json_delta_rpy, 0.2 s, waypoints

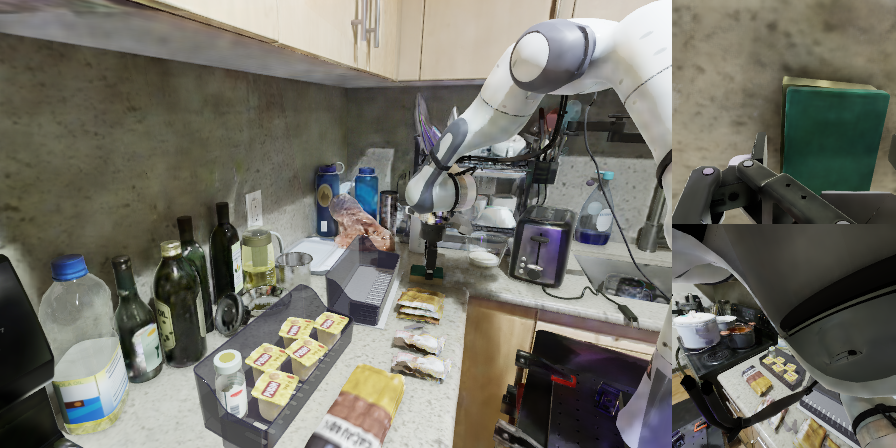R 493 -387 20, 0 0 -100, -35 94 0, 87. Camera 200 578 487, 52 -80 -31, -84 -55 1

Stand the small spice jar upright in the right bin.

{"arm": {"position": {"x": -1.2, "y": 2.0, "z": 3.8}, "rotation": {"roll": -0.2, "pitch": -0.1, "yaw": -0.2}}}
